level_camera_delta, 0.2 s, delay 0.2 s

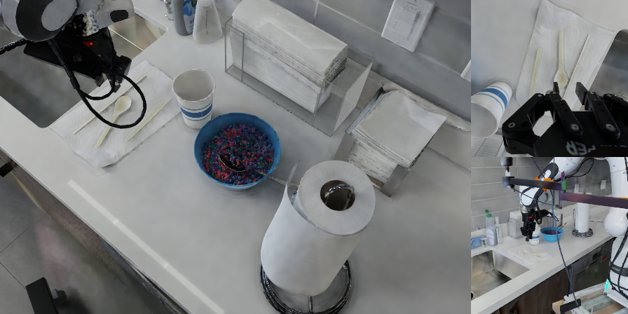R -261 716 612, 1 100 0, -92 1 40, 36. Camera 825, 0 85 52, 100 -1 0

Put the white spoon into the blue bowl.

R496520492500499500499
